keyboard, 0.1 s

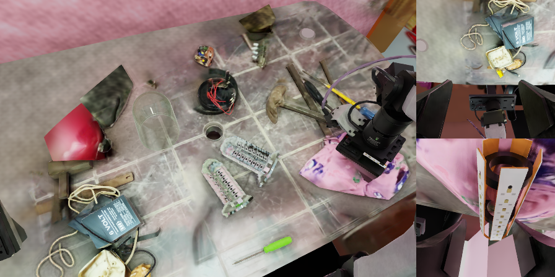R 378 662 238, 3 99 -10, 68 5 73, 60. L -294 419 42, -15 89 42, 93 -2 37, 87. Camera 725, 0 91 42, 100 0 0

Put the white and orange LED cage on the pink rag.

R> a1 r19 w1 z11
